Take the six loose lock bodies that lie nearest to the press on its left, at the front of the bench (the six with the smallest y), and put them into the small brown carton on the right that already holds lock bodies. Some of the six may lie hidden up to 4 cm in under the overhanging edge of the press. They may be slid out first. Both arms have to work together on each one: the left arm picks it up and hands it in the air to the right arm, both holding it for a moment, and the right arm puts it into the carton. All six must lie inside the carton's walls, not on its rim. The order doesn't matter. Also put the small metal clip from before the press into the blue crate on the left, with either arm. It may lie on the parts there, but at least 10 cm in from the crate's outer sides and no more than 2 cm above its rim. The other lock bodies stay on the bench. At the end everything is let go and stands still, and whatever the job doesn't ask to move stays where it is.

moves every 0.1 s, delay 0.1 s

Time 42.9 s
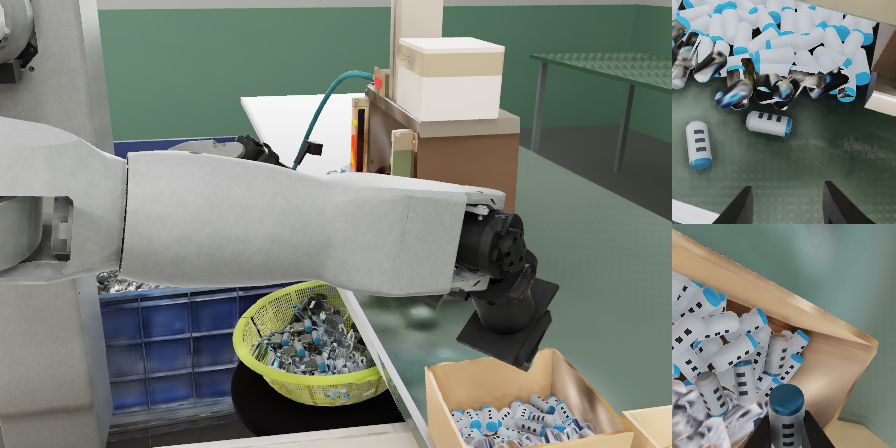C520 R556604413537585538559447561014e433542360 L496617584571560537548496413031e355617569

L493520534498478505500e523501441
L500516520498487503500e519499458
L503510506498495501500e513499474
L504505498
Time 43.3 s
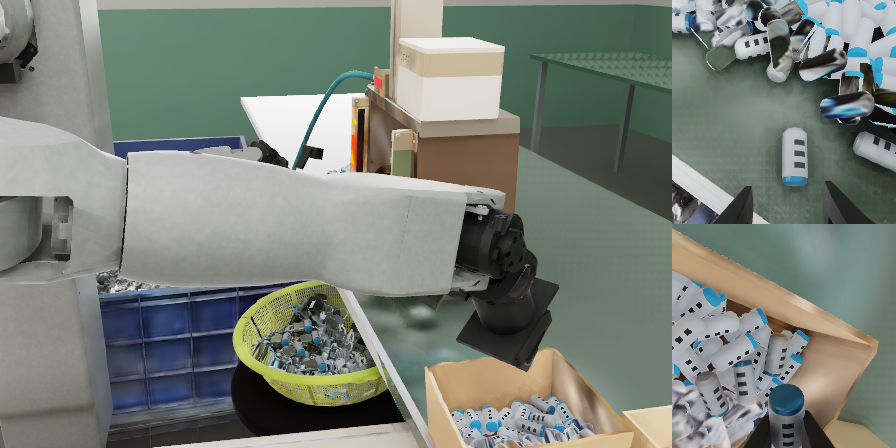C520 R556604413537585538559447561014e433542360 L493623599554564554571500430031e362618549

L502502498
hold
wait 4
R500504500 L502502502
R500508500 L503504503
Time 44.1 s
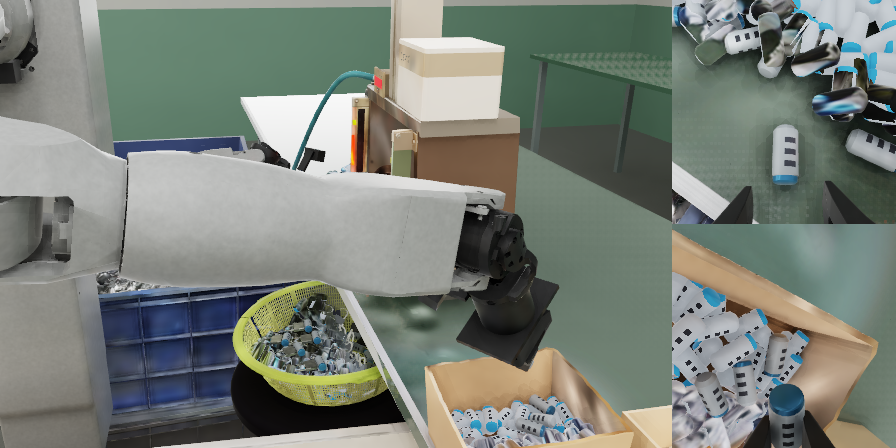C520 R556604413537585538559447561014e433542360 L494624598555565553571499429031e363618547

R500520501 L506507506500501500500
R500531499 L508510510
R498534499 L508509511e507500500
R497530501 L506506509e507500497
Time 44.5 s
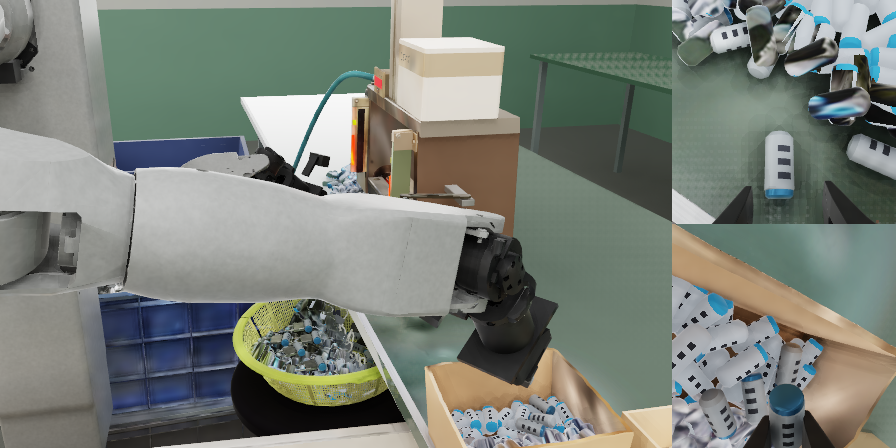C520 R557609413538584538559446560014e433544361 L496627599555565552569500428031e364618549

R499516501 L504503504
R501507499 L503502499
R502501498500500500520 L502501499500501500468
R502500498500500500520 L501501499500500499468
